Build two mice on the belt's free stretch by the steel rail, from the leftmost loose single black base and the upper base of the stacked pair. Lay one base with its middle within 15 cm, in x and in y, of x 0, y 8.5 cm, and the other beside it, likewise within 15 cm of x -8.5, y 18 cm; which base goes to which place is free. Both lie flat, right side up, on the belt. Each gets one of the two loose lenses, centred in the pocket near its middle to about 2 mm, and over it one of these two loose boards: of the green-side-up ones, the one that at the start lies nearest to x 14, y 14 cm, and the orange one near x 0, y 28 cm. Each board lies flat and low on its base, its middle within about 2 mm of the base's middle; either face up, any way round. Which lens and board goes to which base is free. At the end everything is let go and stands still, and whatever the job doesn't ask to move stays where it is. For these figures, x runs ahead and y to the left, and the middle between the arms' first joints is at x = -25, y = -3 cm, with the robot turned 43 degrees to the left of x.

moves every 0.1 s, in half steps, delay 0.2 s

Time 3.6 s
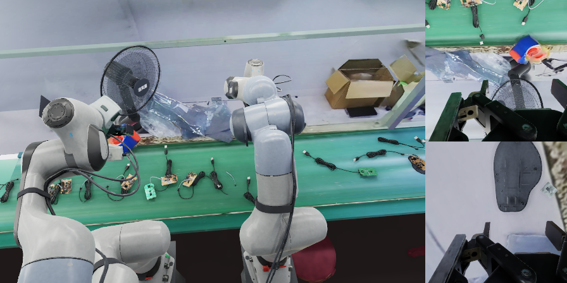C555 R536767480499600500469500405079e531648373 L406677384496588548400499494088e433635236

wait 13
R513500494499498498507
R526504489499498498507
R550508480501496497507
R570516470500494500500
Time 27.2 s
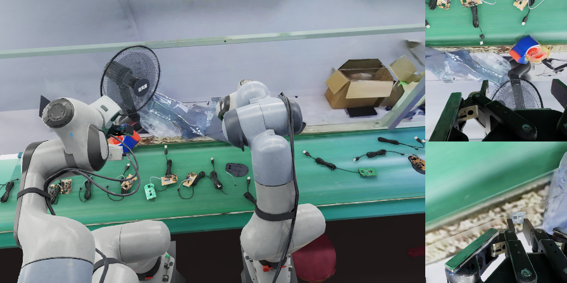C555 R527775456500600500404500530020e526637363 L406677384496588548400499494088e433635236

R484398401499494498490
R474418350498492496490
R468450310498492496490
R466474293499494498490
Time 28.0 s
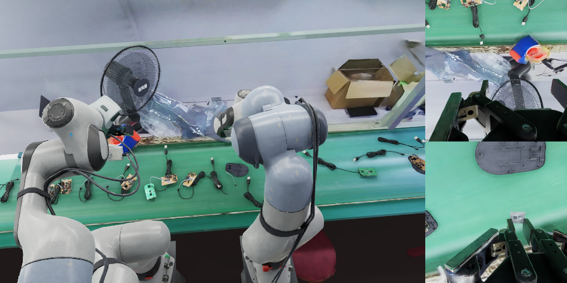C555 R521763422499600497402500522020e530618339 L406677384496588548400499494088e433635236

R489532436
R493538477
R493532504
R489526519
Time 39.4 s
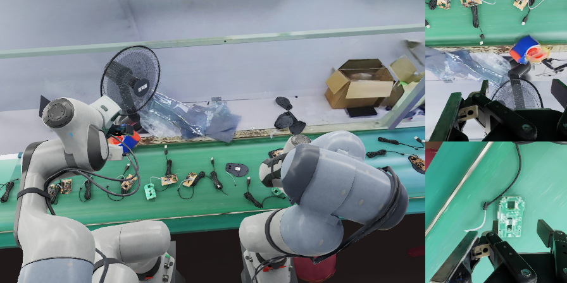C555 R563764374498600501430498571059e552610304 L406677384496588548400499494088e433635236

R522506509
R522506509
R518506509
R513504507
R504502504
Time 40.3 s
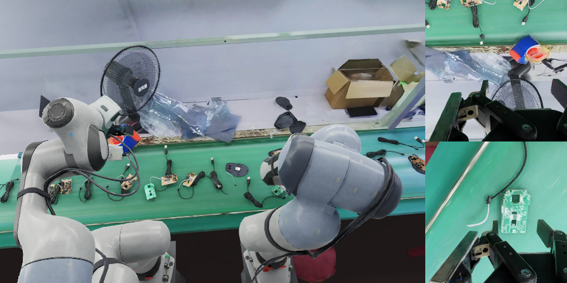C555 R566766376501600499430501571059e551610308 L406677384496588548400499494088e433635236

R497496499
R497496499
R496496500
R496496500
R496496500
R495496498
R495496498
R495496498
R495496498
R496498497
R496500496
R497500495
R497502495
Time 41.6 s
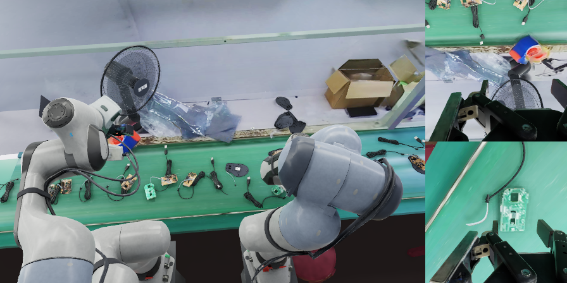C555 R566765376501600500430500572059e551610308 L406677384496588548400499494088e433635236

hold
hold
hold
hold
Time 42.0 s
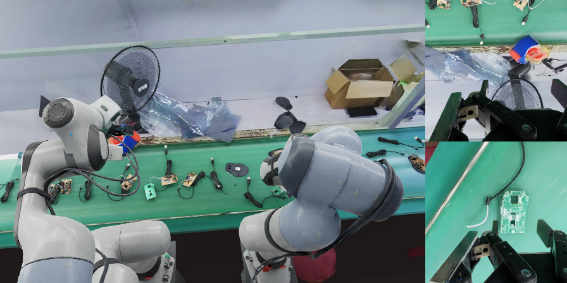C555 R566765375500600500430500572059e551610307 L406677384496588548400499494088e433635236

hold
R505512502
R509522504
R510532506500500500500
R510540506
R509546504
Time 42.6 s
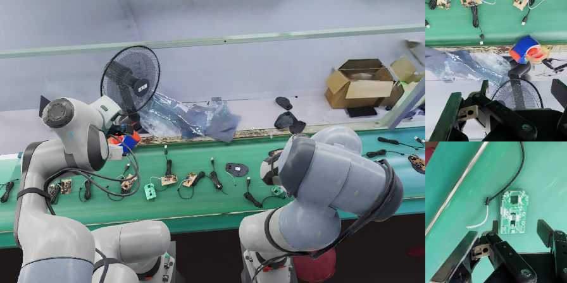C555 R566765376499600501431499573059e551610308 L406677384496588548400499494088e433635236

R511548504496496496500
R511546504496496496500
R513542505496496496500
R514536506497496495500
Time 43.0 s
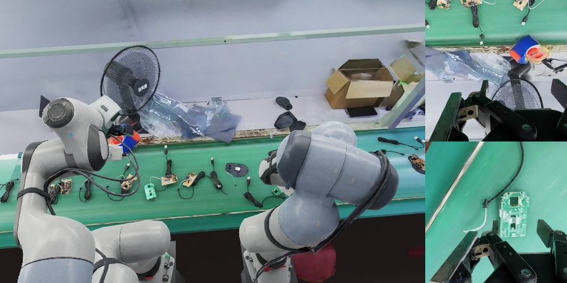C555 R565769376498600501432497574059e551610313 L406677384496588548400499494088e433635236

R515530508496494493500
R516526510496494493500
R516524510497496495500
R515520513499496494500
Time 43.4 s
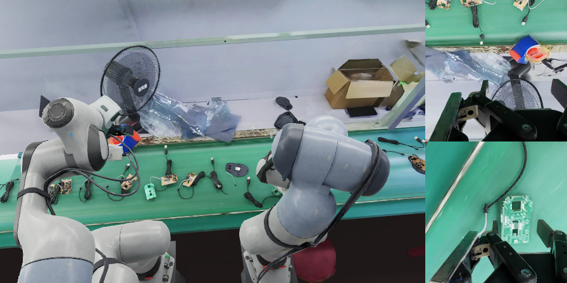C555 R565772375497600501433498574059e550611319 L406677384496588548400499494088e433635236

R515518513498494492500
R513516513498494492500
R512516512496494493500
R512516512496494493500
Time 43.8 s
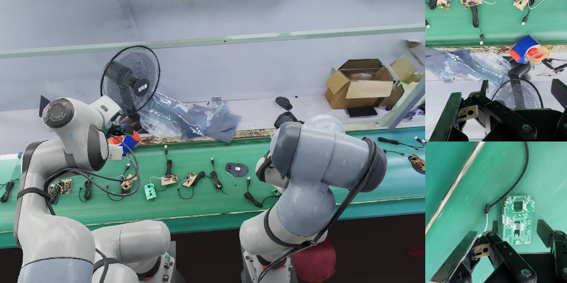C555 R565773375497600501433497574059e549611320 L406677384496588548400499494088e433635236

R513516509496496493500
R512514505497496495500
R509512500
R505508497
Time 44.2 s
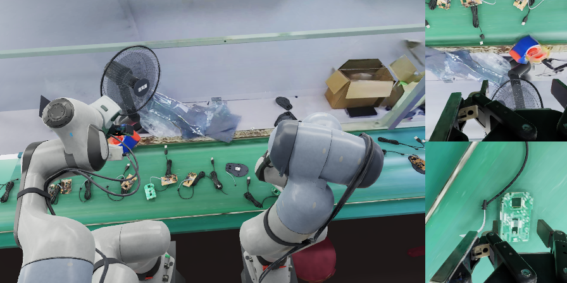C555 R566773377499600501431498573059e548611323 L406677384496588548400499494088e433635236

hold
R497496499
R496494500
R496494500
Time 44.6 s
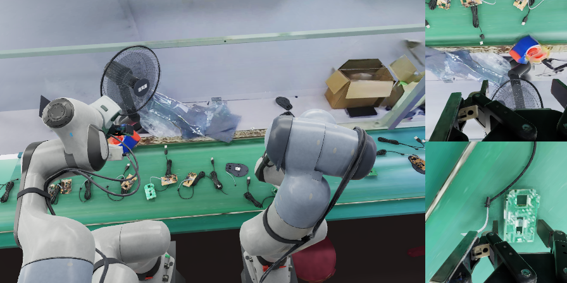C555 R568775376501600499431501572059e547612327 L406677384496588548400499494088e433635236

R496494500
R496494500
R496494500
R496494500
R496494500
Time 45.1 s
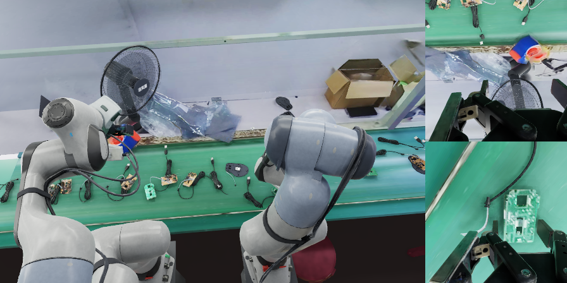C555 R568775376501600499431501572059e547612327 L406677384496588548400499494088e433635236

R496494497
R496496497
R497498495
R498500492
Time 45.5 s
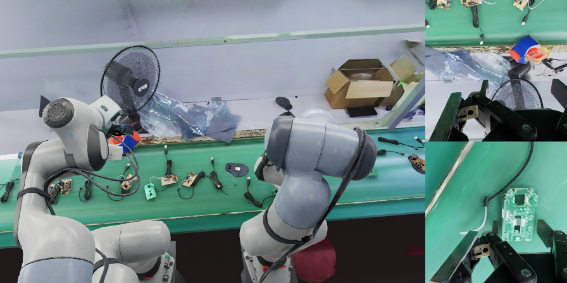C555 R567775377500600500431500572059e547612326 L406677384496588548400499494088e433635236

R498500492
R499500494
R500500496
hold
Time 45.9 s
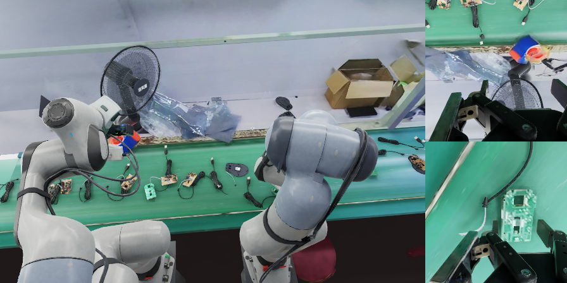C555 R567775377500600501431500572059e547612326 L406677384496588548400499494088e433635236

hold
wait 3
R500500500497500499460
R500500500497500499460
R503500501500500500460
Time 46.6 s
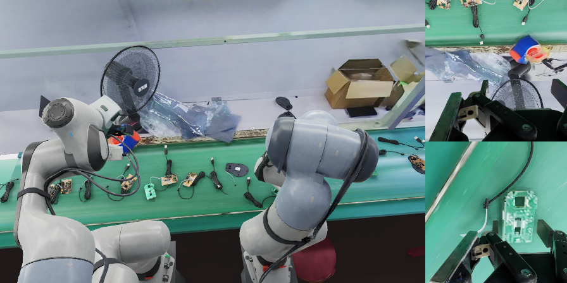C555 R567775376500600500431500572058e548612325 L406677384496588548400499494088e433635236

R504500503500502500460
R502500504500502500460
R502500504500502500460
hold
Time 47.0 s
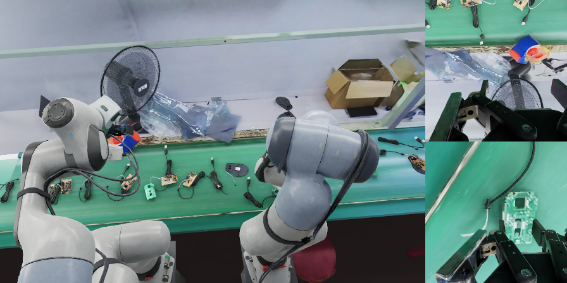C555 R567775376500600500430500572042e548612325 L406677384496588548400499494088e433635236

hold
hold
hold
hold
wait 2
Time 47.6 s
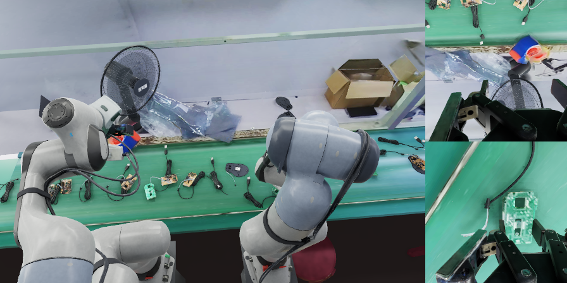C555 R567775376500600500431500572042e548612325 L406677384496588548400499494088e433635236

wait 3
R497486499
R498470501
R482430509500506500490
R466394517503512501490
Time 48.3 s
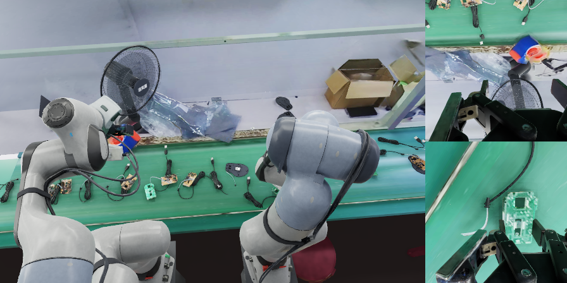C555 R567774376500600499431501572042e548612323 L406677384496588548400499494088e433635236

R421398539504542500490
R382414559508568498490
R349448569507584496490
R333482572503592496490
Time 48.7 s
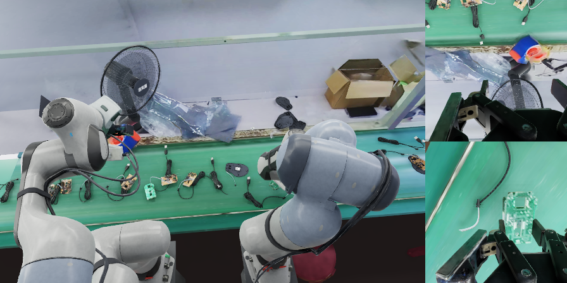C555 R561763380499600498440501580042e550610310 L406677384496588548400499494088e433635236

R330508576498592496490
R334520580494594496490
R371546569494576496490
R406570558494558496490
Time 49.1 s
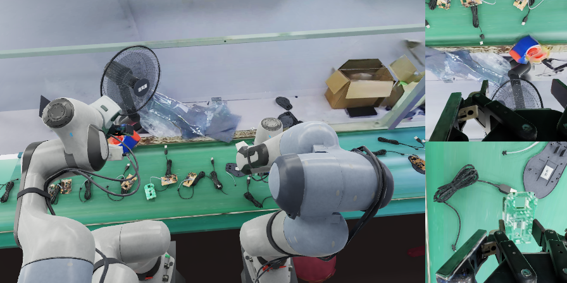C555 R536756390499600503482497598042e545609306 L406677384496588548400499494088e433635236

R447582537494534496490
R475584526496520497490
R490572516497510499490
R495558512499506498490
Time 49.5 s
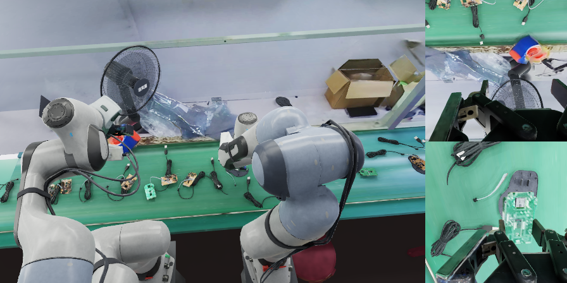C555 R521761397501600501510499600042e539610319 L406677384496588548400499494088e433635236

R494542510
R493532508
R492524506
R494522505
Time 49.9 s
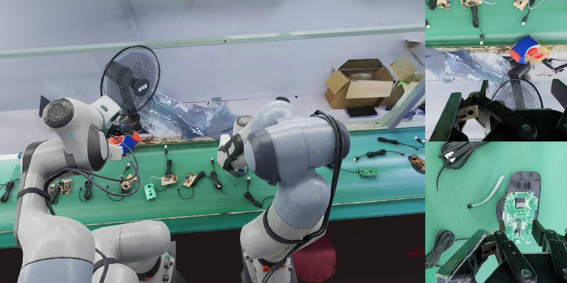C555 R521767398501600499513501599042e536612327 L406677384496588548400499494088e433635236

R494520505
R493520504
R493520504
R493520504
R495520503
R496516502
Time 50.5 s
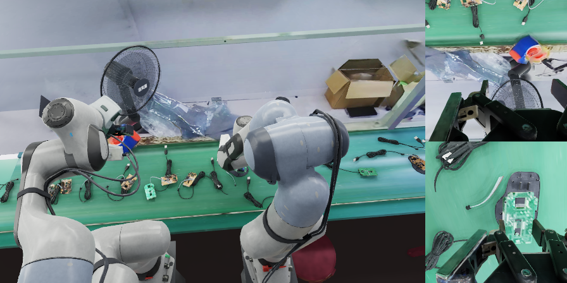C555 R521768398501600500513500599042e536613329 L406677384496588548400499494088e433635236

R499510503
R500502504
R502496504
R503494501
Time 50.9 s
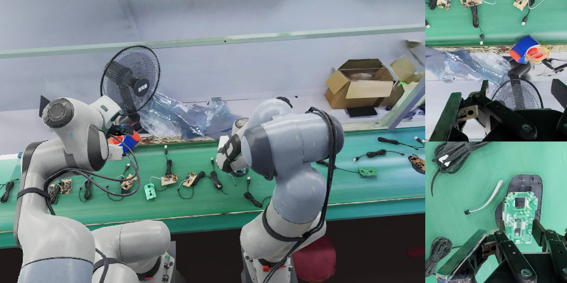C555 R520771398501600500514500599042e535614331 L406677384496588548400499494088e433635236

R504494498
R503496496
R503496496
R503496496
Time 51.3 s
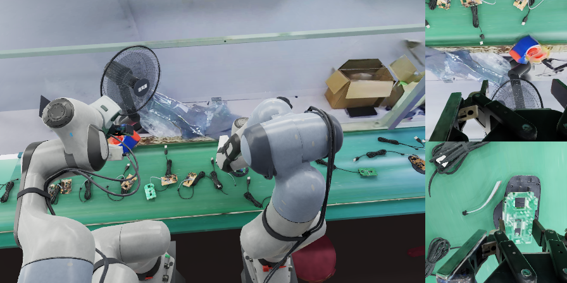C555 R520771399502600500513500599042e535614332 L406677384496588548400499494088e433635236

R503496496
R503496496
R503496496
R503496496
R503496496
R503496496
R503496496
R503496496
R504496496
R504498494
R502498495
